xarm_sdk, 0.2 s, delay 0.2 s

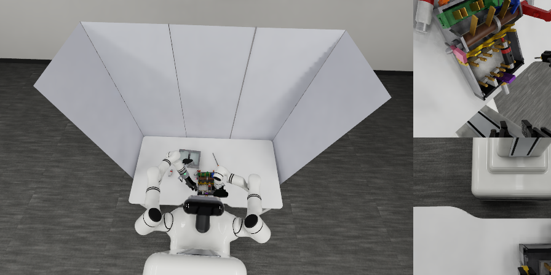R 275 -90 91, -5 -3 -100, -6 100 -3, 5. L 264 83 139, -44 -44 -78, -28 -76 58, 26. Camera -82 -11 1504, 50 2 -87, 6 -100 1
right.set_servo_cartesian([275.2, -89.8, 91.4, -178.4, -3.0, -176.4])
right.set_gripper_position(72)
left.set_servo_cartesian([264.3, 83.4, 138.9, 143.3, 12.0, -29.1])
left.set_gripper_position(356)

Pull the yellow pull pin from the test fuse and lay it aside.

right.set_servo_cartesian([247.5, -157.6, 80.4, -179.6, -15.4, -178.7])
right.set_gripper_position(0)
left.set_servo_cartesian([264.4, 83.2, 139.0, 143.3, 12.0, -29.1])
left.set_gripper_position(342)
